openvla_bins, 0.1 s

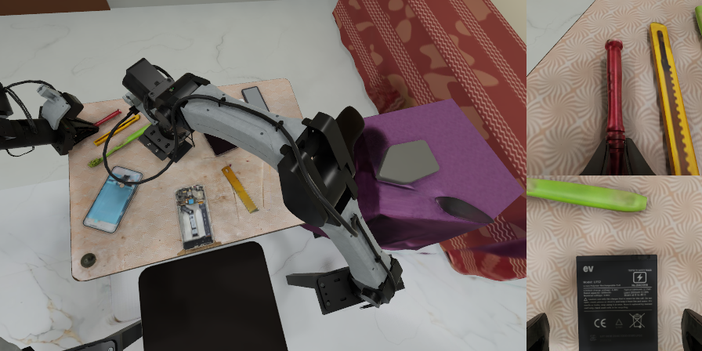R -233 -93 618, -44 11 89, 57 -73 38, 81. L -438 -121 640, 46 -25 85, 71 68 -18, 10. Camera 614, 12 -37 -92

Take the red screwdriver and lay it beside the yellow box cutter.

128 128 128 128 128 128 210 128 129 129 127 128 128 0
